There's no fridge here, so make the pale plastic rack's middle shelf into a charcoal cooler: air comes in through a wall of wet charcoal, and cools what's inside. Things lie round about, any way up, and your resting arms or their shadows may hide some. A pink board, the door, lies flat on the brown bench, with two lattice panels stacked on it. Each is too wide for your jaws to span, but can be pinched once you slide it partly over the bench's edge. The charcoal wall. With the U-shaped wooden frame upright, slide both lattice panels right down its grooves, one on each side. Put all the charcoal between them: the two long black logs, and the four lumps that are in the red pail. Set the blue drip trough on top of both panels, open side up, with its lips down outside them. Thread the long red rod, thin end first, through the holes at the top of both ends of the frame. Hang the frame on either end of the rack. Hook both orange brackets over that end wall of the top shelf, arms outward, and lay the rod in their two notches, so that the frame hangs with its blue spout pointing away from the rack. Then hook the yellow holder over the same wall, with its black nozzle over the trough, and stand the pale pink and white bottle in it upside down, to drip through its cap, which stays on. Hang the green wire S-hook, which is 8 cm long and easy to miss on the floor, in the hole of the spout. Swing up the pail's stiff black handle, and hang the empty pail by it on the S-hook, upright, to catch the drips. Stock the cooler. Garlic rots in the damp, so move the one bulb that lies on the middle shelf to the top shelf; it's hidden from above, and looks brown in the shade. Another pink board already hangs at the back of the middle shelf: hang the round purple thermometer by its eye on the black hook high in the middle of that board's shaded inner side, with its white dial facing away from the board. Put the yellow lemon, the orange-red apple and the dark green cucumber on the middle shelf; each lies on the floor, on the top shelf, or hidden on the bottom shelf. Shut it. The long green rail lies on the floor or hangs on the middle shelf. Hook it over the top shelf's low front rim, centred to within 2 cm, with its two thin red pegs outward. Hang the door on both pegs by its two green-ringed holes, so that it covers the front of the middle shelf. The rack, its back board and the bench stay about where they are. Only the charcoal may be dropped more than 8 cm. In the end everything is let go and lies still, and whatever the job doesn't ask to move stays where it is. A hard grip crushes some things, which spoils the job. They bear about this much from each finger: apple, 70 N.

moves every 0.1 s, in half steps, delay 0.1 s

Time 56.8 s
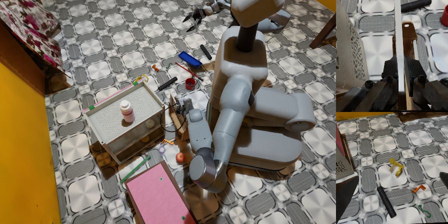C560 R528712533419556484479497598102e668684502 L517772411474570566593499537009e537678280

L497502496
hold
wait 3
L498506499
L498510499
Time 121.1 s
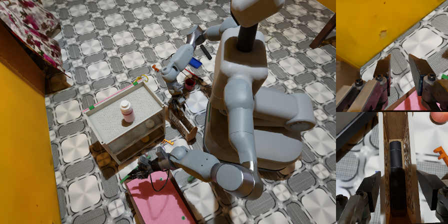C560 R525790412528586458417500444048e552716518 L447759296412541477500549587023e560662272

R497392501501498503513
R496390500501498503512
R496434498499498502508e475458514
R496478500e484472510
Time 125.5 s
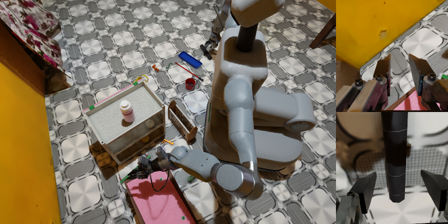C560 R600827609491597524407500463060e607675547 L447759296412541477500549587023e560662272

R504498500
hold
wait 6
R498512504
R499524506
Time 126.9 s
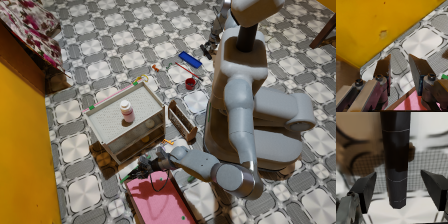C560 R600833610491597524407500463060e606683546 L447759296412541477500549587023e560662272

R500524509
R498530508
R498526508
R499524511
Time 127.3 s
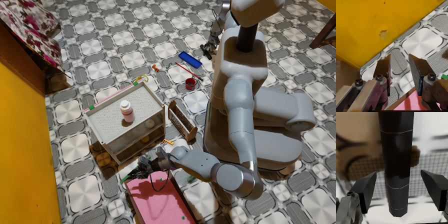C560 R600838611491597523407500463060e604690544 L447759296412541477500549587023e560662272

R499524511
R499516506
R500506504
R500500504
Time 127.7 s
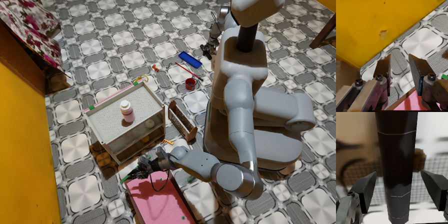C560 R600841613491597524407500463060e603695543 L447759296412541477500549587023e560662272

R500502500500500500460
R499502497500500500460
R499502497500500500460
R499502497499500502464
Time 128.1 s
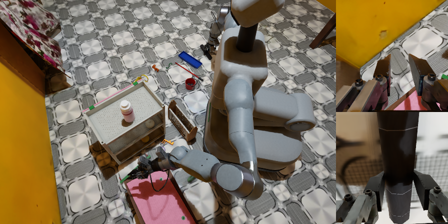C560 R600841613491597524407501463036e603695543 L447759296412541477500549587023e560662272

R499502497499500502464
R500502500500500500464
R500484500
R498466499
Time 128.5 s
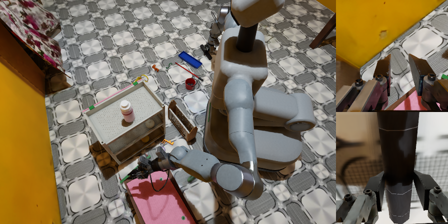C560 R600841612491597524407500463036e604691544 L447759296412541477500549587023e560662272

R496440503
R496428500
R493456496
R489490495
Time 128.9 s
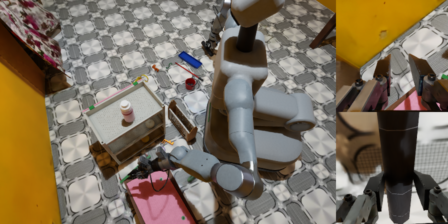C560 R601828614492597525407501464036e606681546 L447759296412541477500549587023e560662272

R489506490
R494500499
R494500499
R495498502
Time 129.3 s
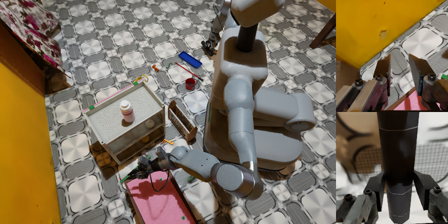C560 R600829612491597524407501463036e606680547 L447759296412541477500549587023e560662272

R495498502
R495498504
R495498504
R495498504
R495498504
R495498504
R496498503
hold
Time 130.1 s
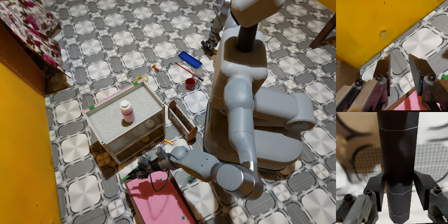C560 R600829612491597524407500463036e607678547 L447759296412541477500549587023e560662272

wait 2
R500476500
R500450500
R499426502
R496416495
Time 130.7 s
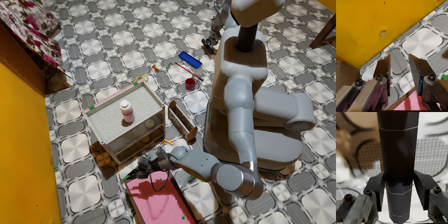C560 R600820613491597524407501463036e609670547 L447759296412541477500549587023e560662272

R495412493
R495412493
R495450493
R495488493
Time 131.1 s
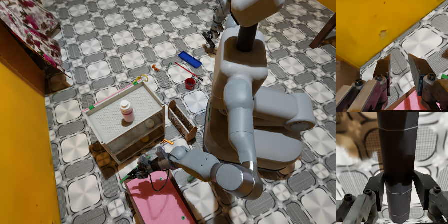C560 R600803614491596525407501464036e613656547 L447759296412541477500549587023e560662272

R497506489
R498504495
hold
hold
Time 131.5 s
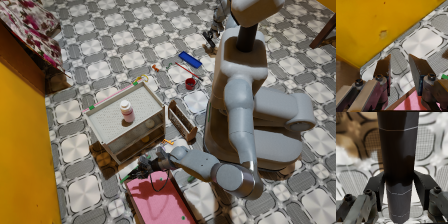C560 R600804613491597524407500463036e613656546 L447759296412541477500549587023e560662272

R480510483496496503490e500504500
R422528438488486514490e499512502
R343544373477472528490e496524503
R268542303466458541490e494534504
R343522364477472528490e495524502
